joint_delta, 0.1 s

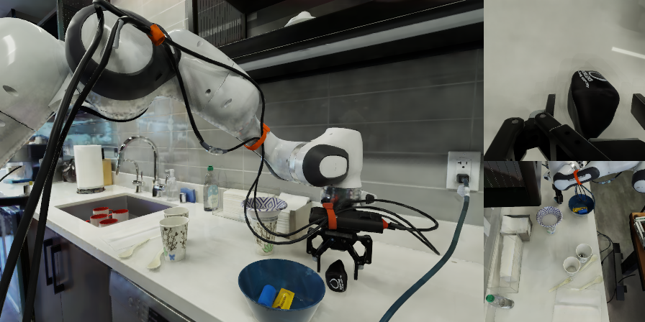R joints -9 38 -13 -86 9 123 -45, 666 -235 34, -2 0 -100, -36 93 1, 78. Camera 113 -433 359, 74 67 -9, 67 -74 -1

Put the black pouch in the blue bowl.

R497517504497506533499499
